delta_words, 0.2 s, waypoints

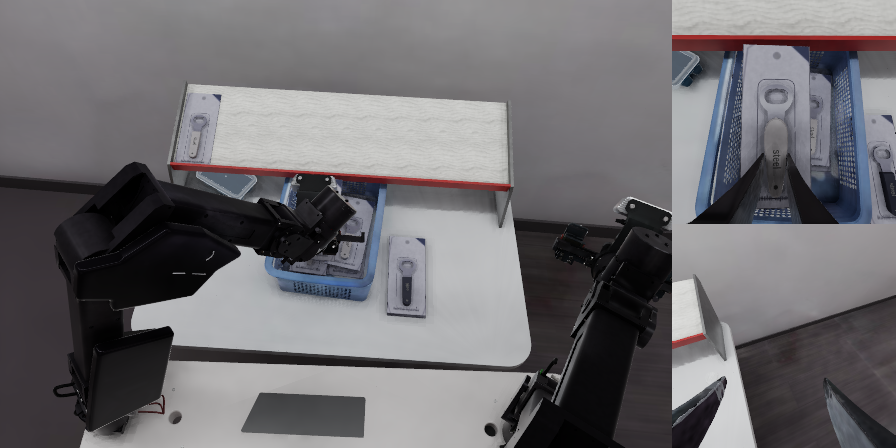R 431 738 452, 39 52 76, 89 1 -46, 88. L -29 840 541, 9 79 61, 99 -4 -11, 20. Camera 943, 1 83 55, 100 -1 0

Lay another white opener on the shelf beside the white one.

R down 1 tipaway 0 L left 35 up 20 away 42 tipaway 1 tipright 1 close 20
